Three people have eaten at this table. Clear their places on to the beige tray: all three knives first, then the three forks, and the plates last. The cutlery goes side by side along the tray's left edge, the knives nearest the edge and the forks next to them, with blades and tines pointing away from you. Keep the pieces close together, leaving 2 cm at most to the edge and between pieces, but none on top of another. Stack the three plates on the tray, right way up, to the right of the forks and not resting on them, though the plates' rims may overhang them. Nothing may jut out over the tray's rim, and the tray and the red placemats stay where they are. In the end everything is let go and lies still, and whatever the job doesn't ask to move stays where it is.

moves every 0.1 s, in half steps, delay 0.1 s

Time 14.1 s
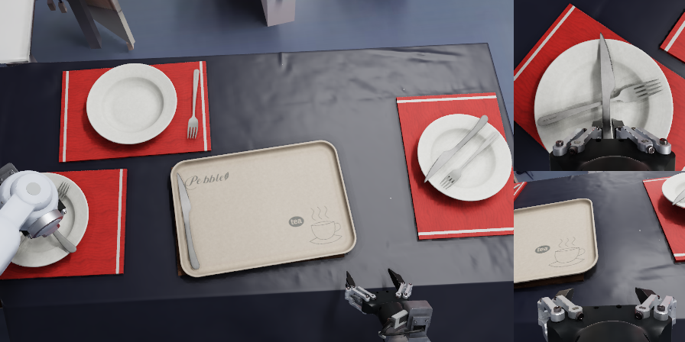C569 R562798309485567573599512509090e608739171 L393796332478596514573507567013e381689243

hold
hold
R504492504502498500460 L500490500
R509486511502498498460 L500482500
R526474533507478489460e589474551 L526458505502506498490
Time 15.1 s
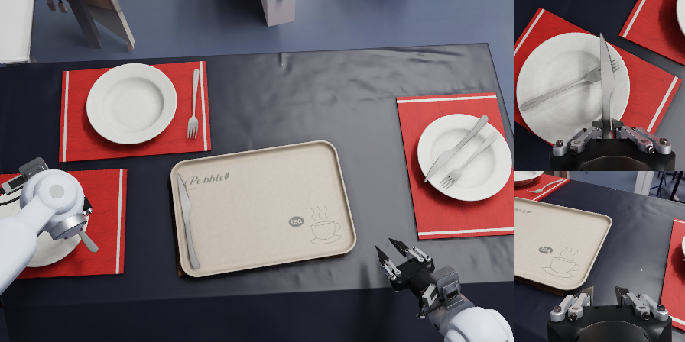C569 R571790323466565568586493551033e639723195 L412786332481596519583505556013e381688245

R569486581502442468500 L635512502500526496490e520528555
R571488581500444468500 L637518500501526494490
R573488581498448470500 L635518500502526496490
R570490577497450471500 L637520500502526496490
R568492572499454472500 L633522500500526496490
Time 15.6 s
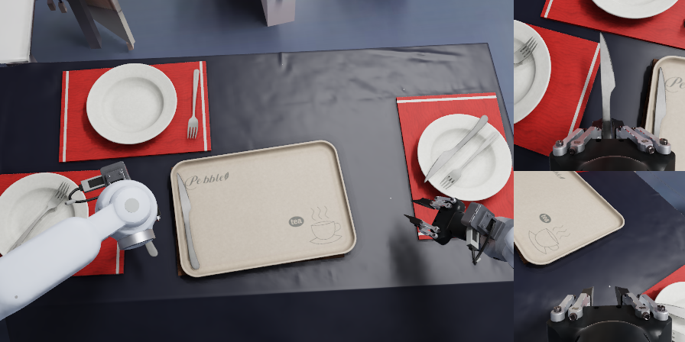C569 R584786341453576545543476587033e654697231 L446789332488596524593503535013e388692260

R566496568497456471500 L631526499500526496490
R572498573498452468500 L605528498500520496490e544532557
R577498580500448464500 L581528497500516498490e537532543
R583500580501446460500 L540522501500508500490
R581498582499446460500 L516516502
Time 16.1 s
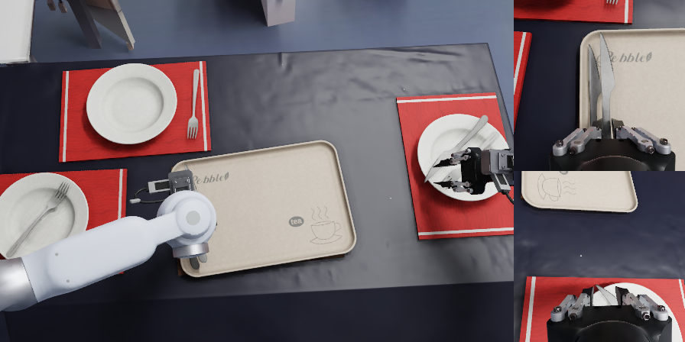C569 R600784359460589523491471595033e646673266 L472795332495597525598500517013e398698274

R577500580496446461500 L500510504
R575502577495444461500 L502506502
R565508564492450467500
R550512556491458471500 Le503482506
R532516534494478481500 Le503480506
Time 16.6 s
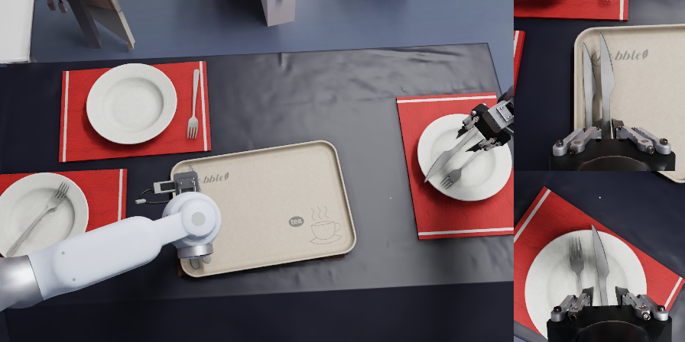C569 R616785376484599503438488578033e627669293 L473797332495597525599500517013e399699275

R512514516499492492500 L500498504
R508510501e504516500
R502504500e506512499
hold
hold
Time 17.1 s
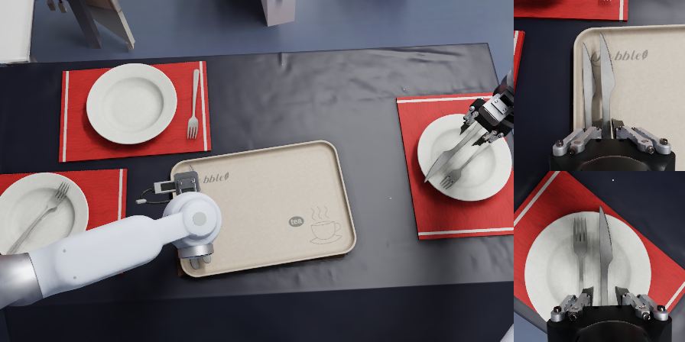C569 R619787379490599501432493573033e622672299 L473797332495597525599500517013e399697276

hold
hold
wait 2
R498514500 L500512498
R496526502 L498524498
R494532501 L498532496
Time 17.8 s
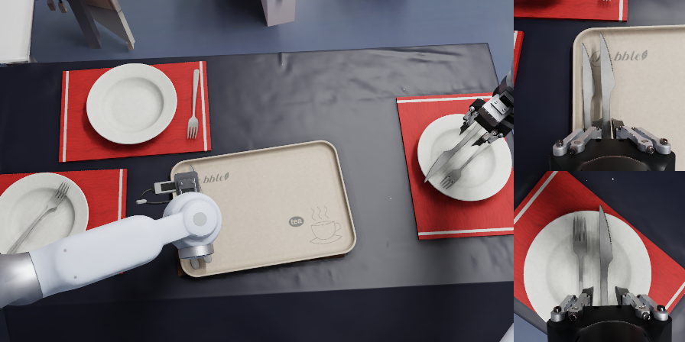C569 R619789379490599501432493573033e622673299 L473798332496597526599500517013e400697277

R496528502 L498530496
R498520502 L500520496
R498512502e506518499 L498514498
R496504504500500502468e508516497 L500504500500502500514
R496500502500500502467 L498500500500502500508
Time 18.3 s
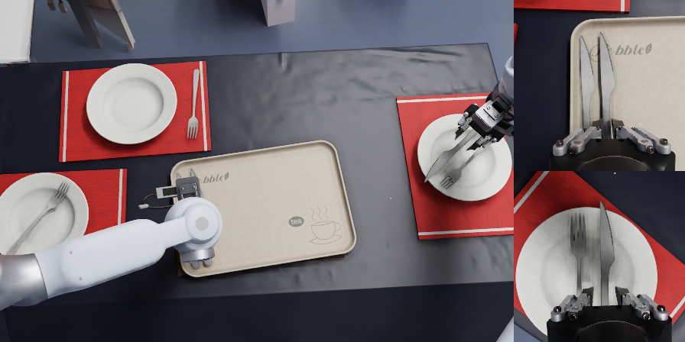C569 R618794379490600500432493573027e621677300 L473803332495597526599500517014e400700277

R500500502500500500479 L498498500500500500506
R500500500500500500487
R500500500500500500487
R500500500500500500487
R500490500 L500488498
R500480500 L500478496
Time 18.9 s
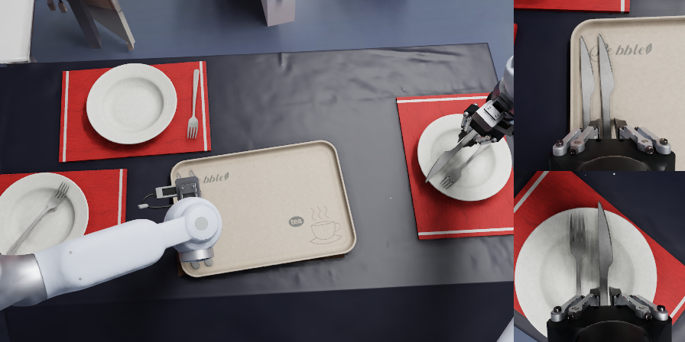C569 R618794379490599500432493573014e622677299 L473803332496597525599500517021e399699276

R486450498503514506490 L464462496502494498524
R472428495505528511490 L426454495502486498524
R441436487502540516490 L390452495500478500516
R410458479500550520490 L378452494500476500500
R391480467493550521490 L366454494500474500500
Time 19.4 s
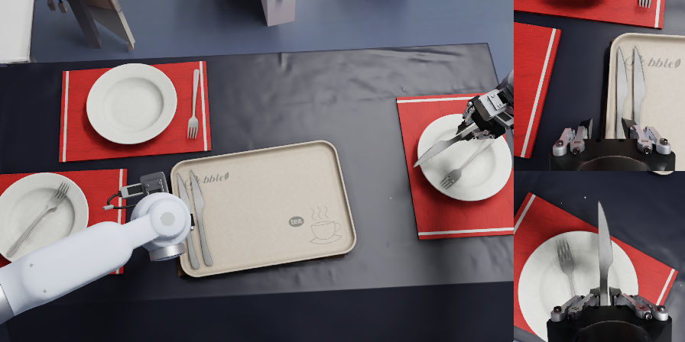C569 R610782378482598506454487588014e628671293 L457793330493597525596499528044e391694264

R381488464491546521490 L366456494500474500500e453492402
R375496463490542517490 L364458496500474500500e463498407
R376498461490538515490 L364464494500472500500
R380502462491538509490 L362466494500472502500
R386506462493538505490 L360468496500472502500
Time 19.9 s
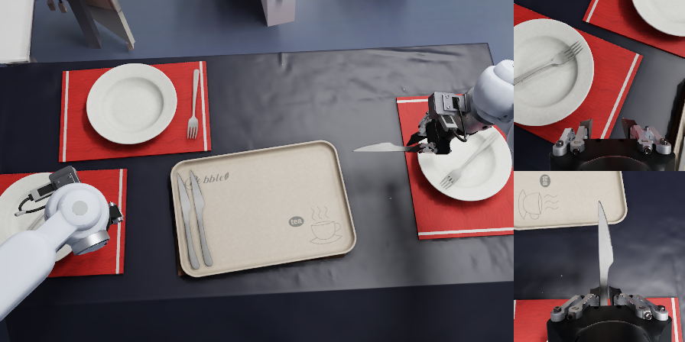C569 R581781370471595509498490599014e631669289 L422783328488597522587500550044e380691241

R391506465498538500490 L381476498500476500500
R402506464500538496490 L403486499502480500500
R413508466501536494490 L444492499502490500500
R423508469503532494490 L470494498500496502500
R427506471502528496490e450456532 L490496501
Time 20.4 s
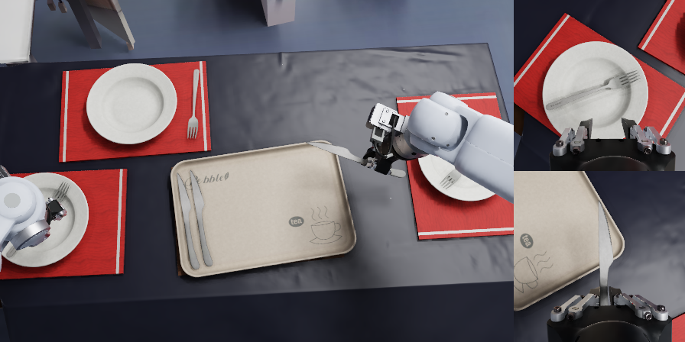C569 R558782363478596519535490593014e629669291 L399779327484597520577500563044e378689231

R433506472502526496490e437444537 L496500502
R437508474502526498490
R429512469502524504490
R411514465499524508490e445492536
R396514462495524507490e420478545
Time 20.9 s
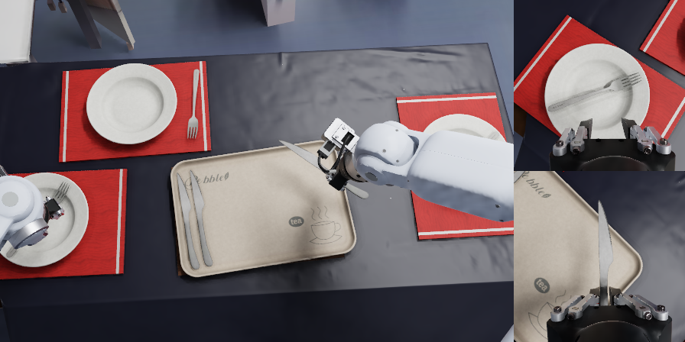C569 R539784356483595526559489580014e617664299 L398778328483596520577500564044e378689231

R398512464496524504490
R398514464495528505490
R392516459492530503490e396498542
R390516461490532501490e386502541
R391514469490536499490
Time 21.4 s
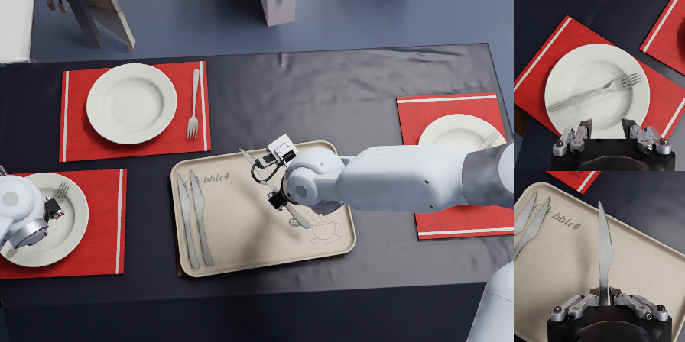C569 R513788346486596523579497561014e595664311 L398778328483596520577500564044e378689231

R391516465486540498490
R395516468484538496490e434604534
R403516472484538496490e470684531
R413520472482538500490
R421518471484536502490
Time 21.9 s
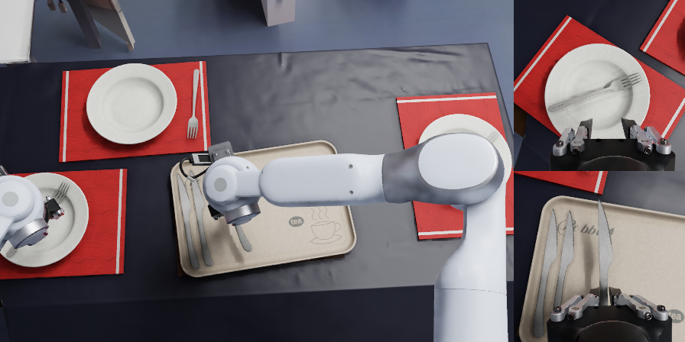C569 R489793337498599515595498530014e575685319 L398778328483596520577500564044e378689231

R453516486492522501490e464582496
R479516493494510499490
R496508502
hold
hold
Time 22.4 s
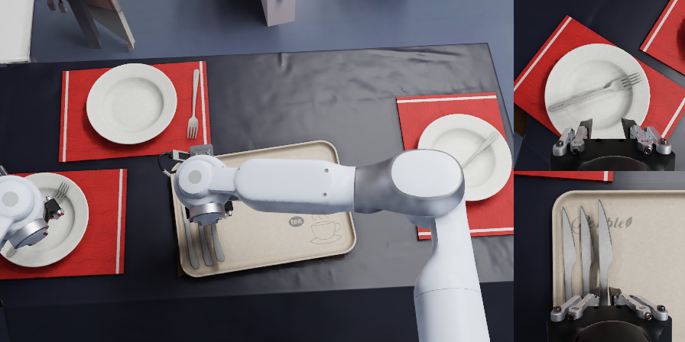C569 R480796335499600509599499517014e569702318 L398778328483596520577500564044e378689231

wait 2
R500514498
R502526498
R502532498
R502530498500502500490
R502520498e502522496
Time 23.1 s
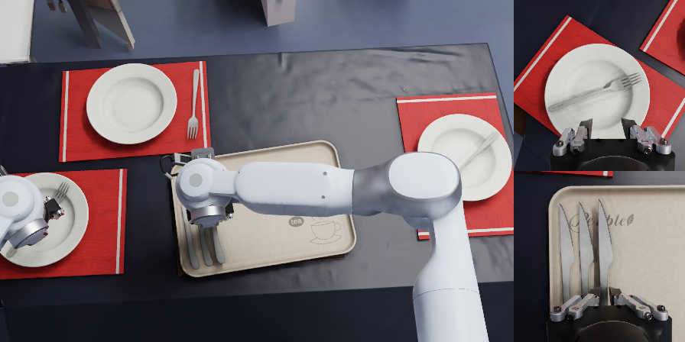C569 R480800334499600508599499516014e568704318 L398778328483596520577500564044e378689231

R502512500e502518496
R500502500500500500514
R502496502500500500508
R502496502500500500505
hold
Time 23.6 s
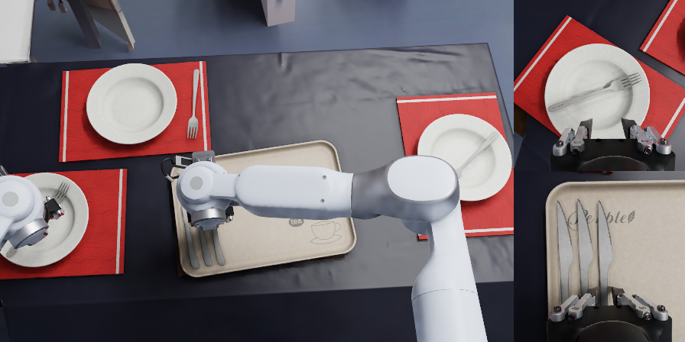C569 R480802334499600508599499516021e568706318 L398778328483596520577500564044e378689231

hold
hold
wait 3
R500490500 L492496499504502502488
R500480500 L484492500505504505488
R533470510507478505511 L480494498513524508491
